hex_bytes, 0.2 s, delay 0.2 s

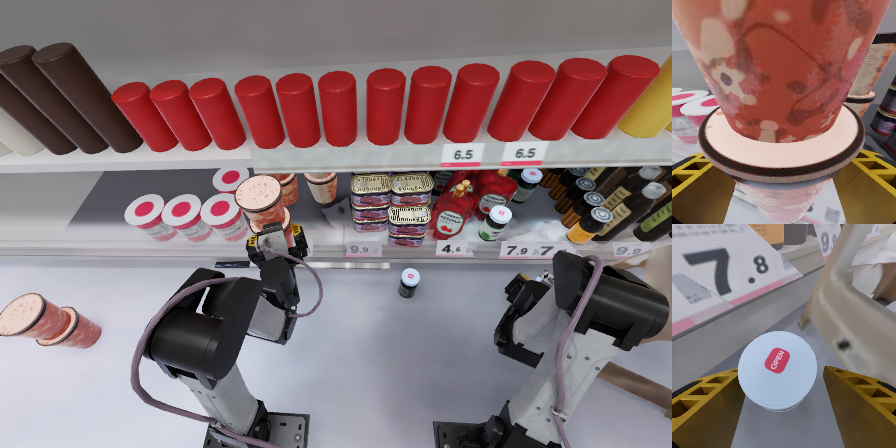R 464 762 285, 69 43 58, 64 -1 -77, 71. L -201 600 396, -25 4 97, 97 0 25, 81. Camera 700, -7 82 57, 100 8 0

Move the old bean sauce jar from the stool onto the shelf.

7F78048017F78038114B380A7FB922800800800334
